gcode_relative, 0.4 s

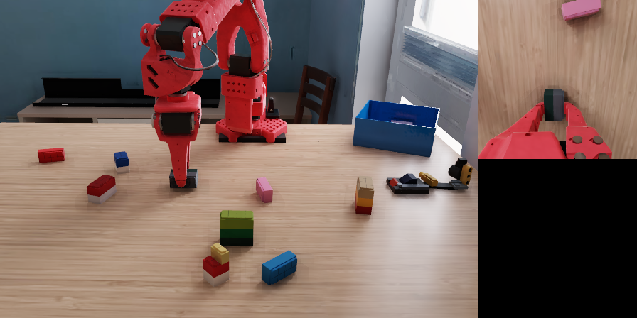R 173 -84 20, -1 1 -100, 100 0 -1, 20. Camera 652 -14 245, -92 -1 -40, -1 100 0

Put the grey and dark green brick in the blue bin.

G91 G1 X-0.7 Y0.5 Z26.0 A0.0 B0.0 C0.0 S14.2
